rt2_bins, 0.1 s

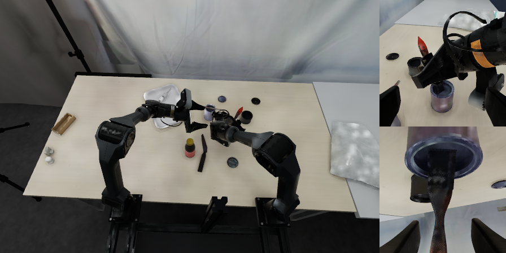R 394 -152 111, 65 -44 -62, 56 83 1, 50. L 352 -7 186, 11 -96 -27, -99 -12 1, 87. Camera -148 30 931, 52 2 -86, 4 -100 0

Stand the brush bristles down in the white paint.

0 123 130 134 128 128 128 128 128 128 128 128 128 128 31
